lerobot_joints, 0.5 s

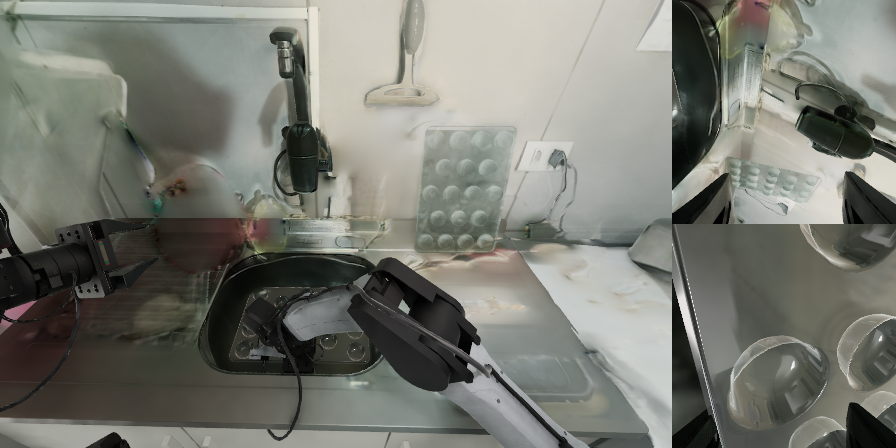R joints 60 148 103 -37 22 -32, 299 94 36, 39 -7 -92, 92 2 39, 60. L joints 36 51 46 -32 51 -81, 277 337 391, 86 -34 -38, 46 21 86, 55. Camera -60 17 693, 80 1 -60, 2 -100 1
{"right_j1.pos": 60.2, "right_j2.pos": 147.6, "right_j3.pos": 102.6, "right_j4.pos": -36.9, "right_j5.pos": 22.1, "right_j6.pos": -31.5, "right_grip.pos": 62, "left_j1.pos": 35.8, "left_j2.pos": 51.1, "left_j3.pos": 46.3, "left_j4.pos": -31.9, "left_j5.pos": 51.0, "left_j6.pos": -81.3, "left_grip.pos": 56}

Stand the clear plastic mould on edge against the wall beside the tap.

{"right_j1.pos": 63.4, "right_j2.pos": 137.2, "right_j3.pos": 95.3, "right_j4.pos": -30.2, "right_j5.pos": 32.6, "right_j6.pos": -32.0, "right_grip.pos": 27, "left_j1.pos": 35.8, "left_j2.pos": 51.1, "left_j3.pos": 46.3, "left_j4.pos": -31.9, "left_j5.pos": 51.0, "left_j6.pos": -81.3, "left_grip.pos": 57}
